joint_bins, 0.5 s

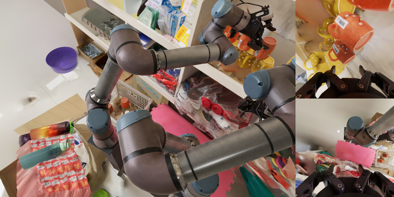R joints 45 -125 105 -70 -90 -45, 253 -344 1077, 0 0 -100, -1 100 0, 88. L joints 45 -61 65 -156 -109 49, 646 -299 1184, 36 -83 -43, 83 7 56, 84. Camera -248 -144 1723, 49 28 -82, 49 -87 0

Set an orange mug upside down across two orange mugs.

128 128 128 128 128 128 255 128 124 134 128 127 130 244
